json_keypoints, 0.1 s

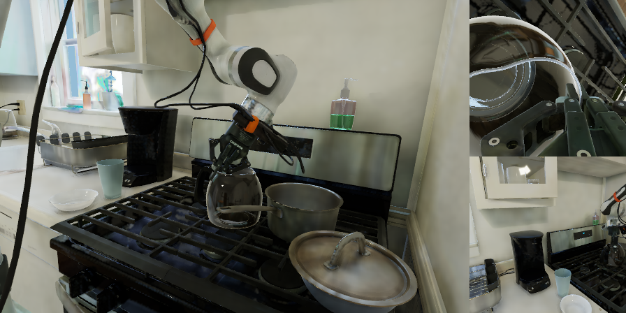R 468 -101 191, -36 39 -85, -53 67 53, 5. Camera -85 -459 389, 86 46 -21, 48 -87 4
{"arm": {"points": [510.8, -147.9, 292.5, 474.8, -109.6, 183.9, 461.5, -92.7, 197.2]}}

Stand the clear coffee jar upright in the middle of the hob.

{"arm": {"points": [501.4, -149.0, 285.1, 468.6, -107.7, 176.9, 457.7, -94.0, 187.3]}}
